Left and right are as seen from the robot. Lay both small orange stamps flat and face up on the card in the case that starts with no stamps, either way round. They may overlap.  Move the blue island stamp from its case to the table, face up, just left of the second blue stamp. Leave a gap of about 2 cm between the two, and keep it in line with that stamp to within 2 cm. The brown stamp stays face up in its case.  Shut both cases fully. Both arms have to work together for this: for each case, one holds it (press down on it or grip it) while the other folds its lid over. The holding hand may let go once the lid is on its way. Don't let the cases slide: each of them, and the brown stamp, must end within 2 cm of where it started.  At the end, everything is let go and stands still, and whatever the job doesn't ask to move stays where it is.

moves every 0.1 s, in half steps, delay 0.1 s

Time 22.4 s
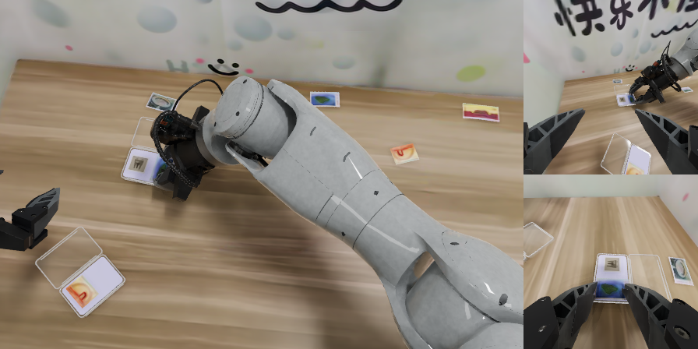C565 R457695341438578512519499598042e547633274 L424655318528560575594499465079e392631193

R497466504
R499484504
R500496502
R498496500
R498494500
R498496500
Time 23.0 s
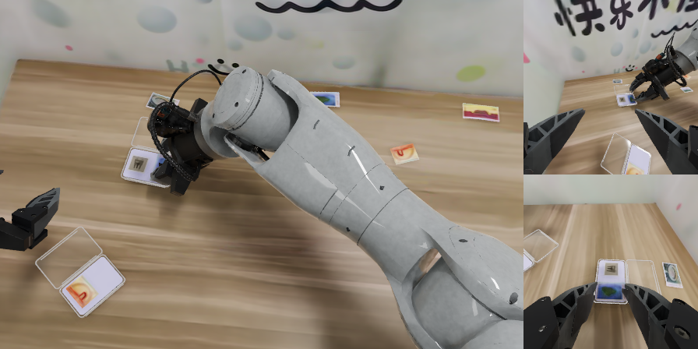C565 R457692341438577513519499598042e548632275 L424655318528560575594499465079e392631193

hold
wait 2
R502504502500502500509
R502510502498502498509
R502510500498502498505
R498510500
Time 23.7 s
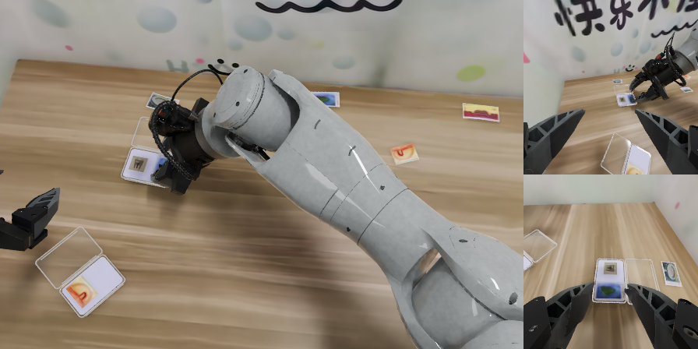C565 R458693342438578513520500598050e548632275 L424655318528560575594500465079e392631193

R496512501
R498512498
R497512496
R498514498
R498516498
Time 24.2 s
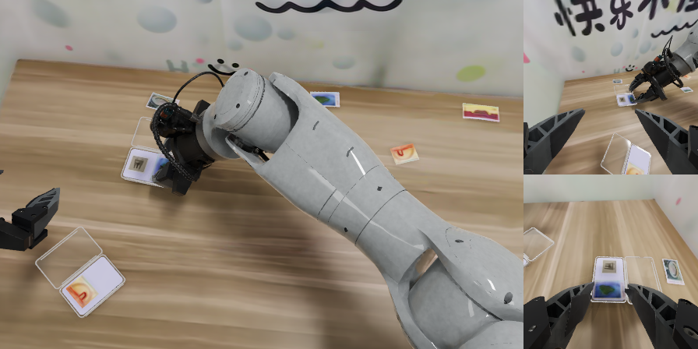C565 R458695342438577513520500598050e547633275 L424655318528560575594500465079e392631193

R497514496
R497514496
R497514496
R497516496
R496514497
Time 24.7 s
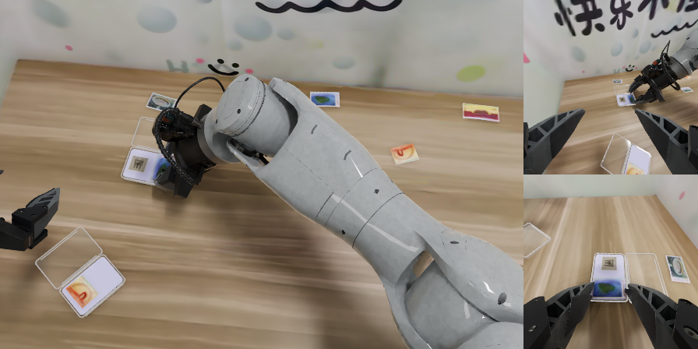C565 R458698342438577513520500598050e547633274 L424655318528560575594500465079e392631193

R496514499
R500500500
R500500500500500500500
hold
hold
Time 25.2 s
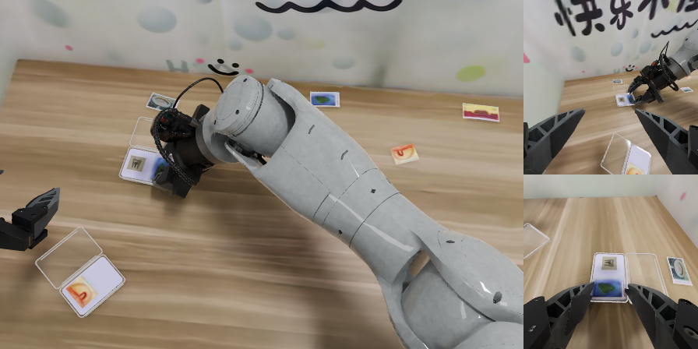C565 R457698342437577513520499598050e546633274 L424655318528560575594500465079e392631193

hold
R500504500
R500504500
hold
hold
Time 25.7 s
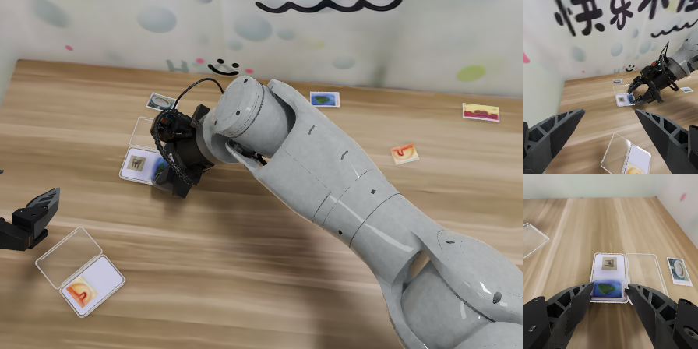C565 R457698343437577513520499598051e546633274 L424655318528560575594500465079e392631193

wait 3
R500498500
R502494500
R499494496
R499496494
R497498496
R500502500
hold
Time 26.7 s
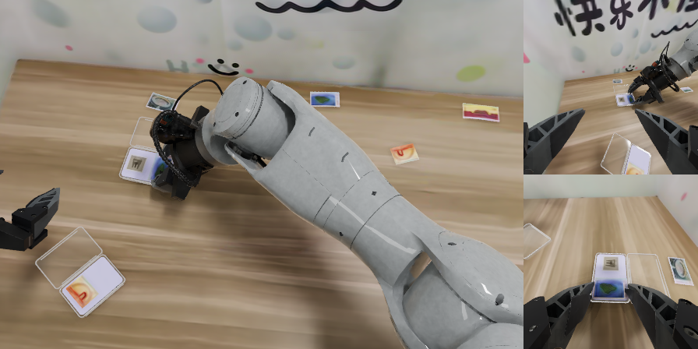C565 R457698342437577513520499598051e546634274 L424655318528560575594500465079e392631193

R500504500
hold
hold
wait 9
R500504498498500500500
hold
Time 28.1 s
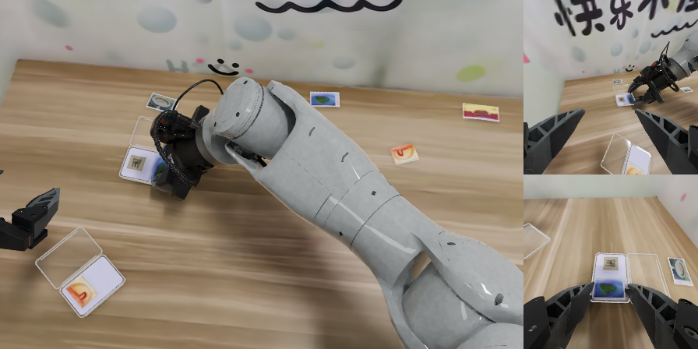C565 R457698342437576513520500598051e546634274 L424655318528560575594500465079e392631193

hold
hold
hold
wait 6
R502502498498500498490
R502502498498500498490
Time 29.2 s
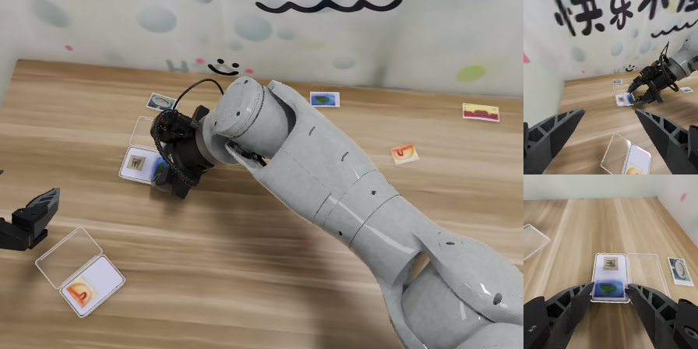C565 R457698342437577513520500598046e546634274 L424655318528560575594500465079e392631193

R502502500500500500495
hold
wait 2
R502492498500500500506
R502482498
R498466500
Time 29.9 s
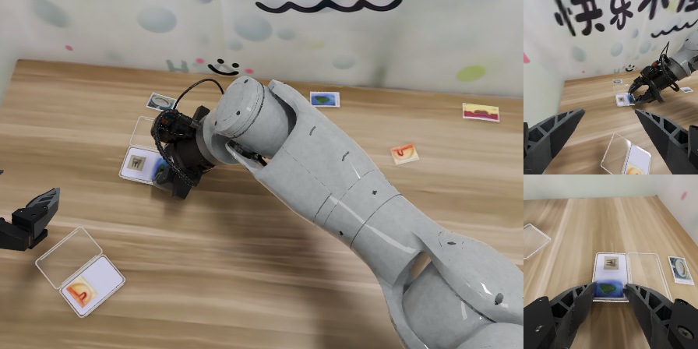C565 R458697342438577513521500598045e547633274 L424655318528560575594500465079e392631193

R494454503
R495462507
R497480506
R496490503
R496490503
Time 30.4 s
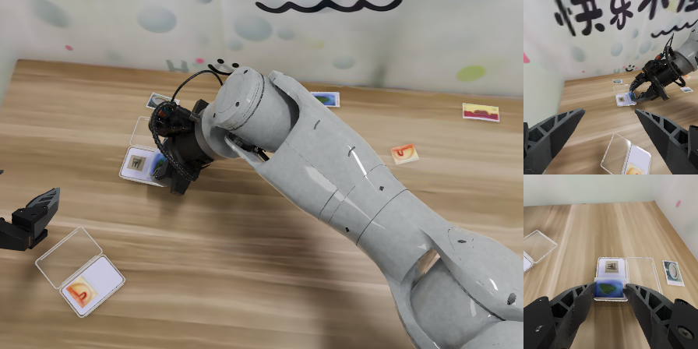C565 R457693341438577513520500598045e548632275 L424655318528560575594500465079e392631193

R496490503
R497490504
R498492502
R498494502
hold
hold
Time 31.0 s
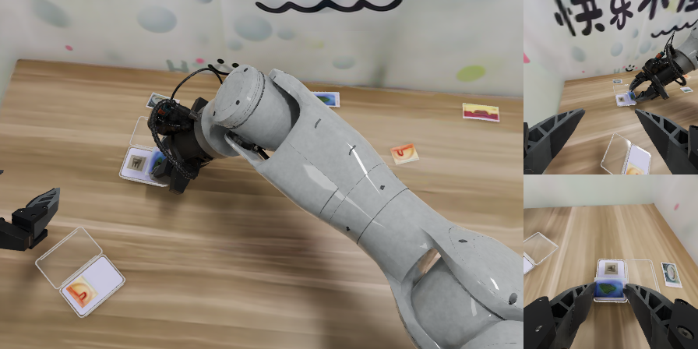C565 R457692342437577513520500598045e548632275 L424655318528560575594500465079e392631193

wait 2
R502500502500502500500
R507500505500504500500
R513500508500510500500
R518502512498514498500
R522502513498518500500
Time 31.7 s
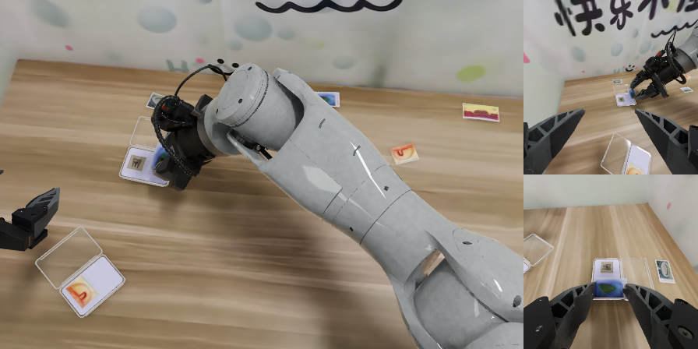C565 R459691344439577516526501596045e549633274 L424655318528560575594500465079e392631193

R527500519500522500500
R533504520500526500500
R535502524500530500500
R542502527498534500500
R544502528498536502500
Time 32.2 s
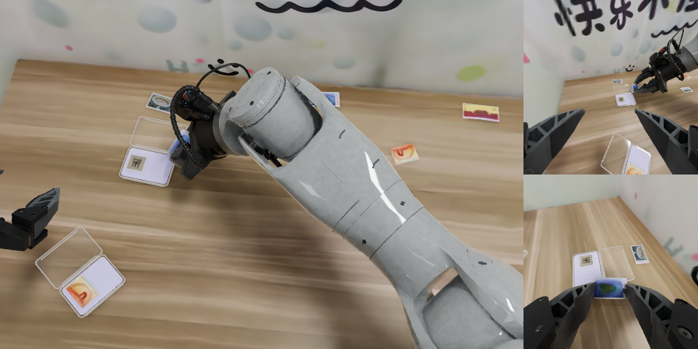C565 R468691351445577532550500586045e551638269 L424655318528560575594500465079e392631193

R546502530498536502500
R546504530498536500500
R542502531500538500500
R538500527500538502500
R540502527498536502500
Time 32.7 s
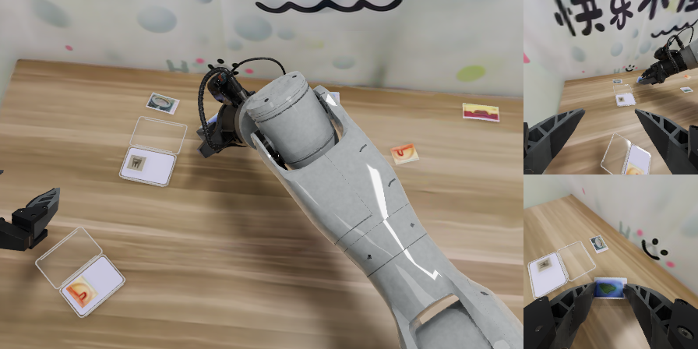C565 R483691361462577550579499561045e547644263 L424655318528560575594500465079e392631193

R542502529498536502500
R542502529498538502500
R542508529496538503500
R540510529498538502500
R542512529498538502500
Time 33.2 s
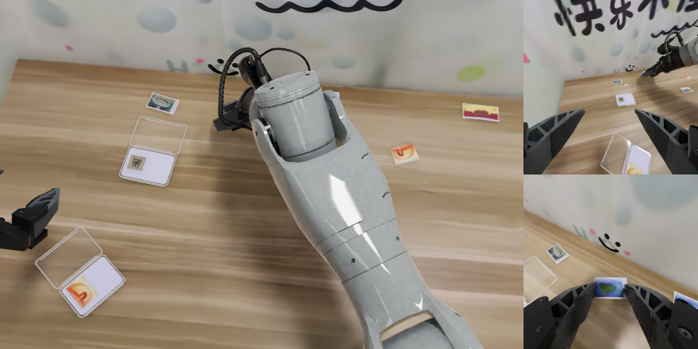C565 R495692370481577560595500530045e538647260 L424655318528560575594500465079e392631193

R535516524498534502500e468496502
R535516524498530500500e475492507
R531514522498524500500
R525512521500522502500
R520514515500518500500
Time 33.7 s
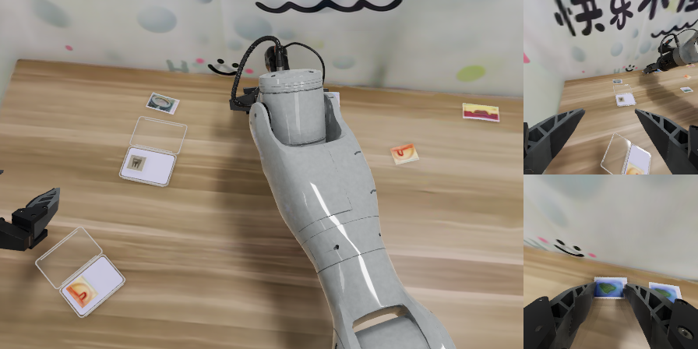C565 R504696376496578563600501506045e531646261 L424655318528560575594500465079e392631193

R516516512498514500500
R511512509500510500500
R507508507500508500500
R502508502
R500504500e513498506
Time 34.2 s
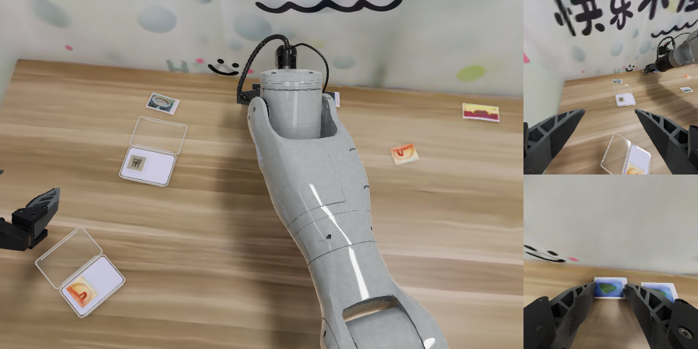C565 R505698377499578562600501499045e529644263 L424655318528560575594500465079e392631193

R500502500500500500514e515498504
R506500503501498496509
hold
hold
hold
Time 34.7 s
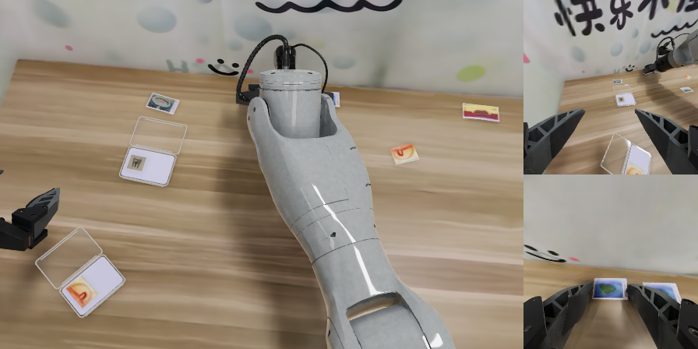C565 R506699378500578563600501500054e530644263 L424655318528560575594500465079e392631193

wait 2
R500498500
R499492496
R499486494
R499472490
R500462486
R497472492e508504497
R494492497e508500501
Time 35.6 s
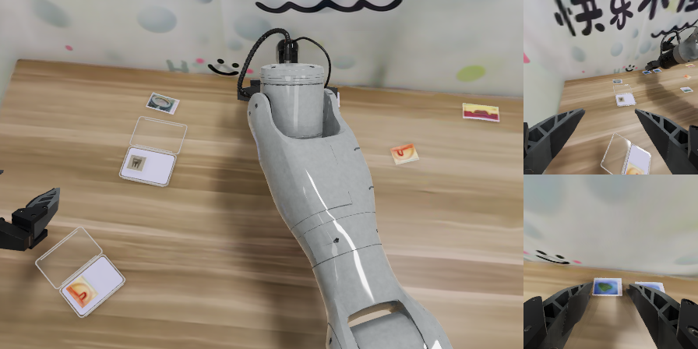C565 R506692375500578563600501500054e531646261 L424655318528560575594500465079e392631193

hold
hold
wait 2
R513496494
R524492487498498500500
R545494476498494500500
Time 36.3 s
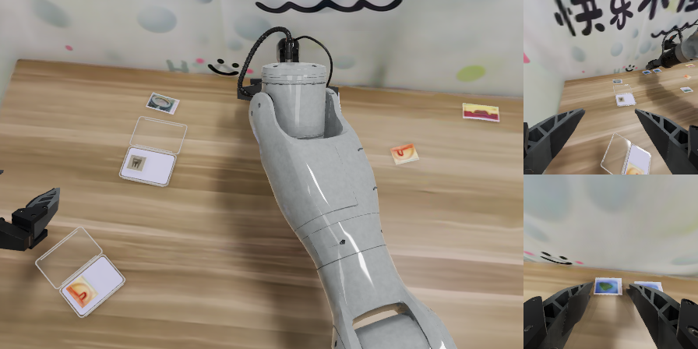C565 R509691374499578562600500501054e537647260 L424655318528560575594500465079e392631193

R561492470498490500500
R557496470498492498500
R559496472499492496500
R558498468500490498500
R572500466499492496500
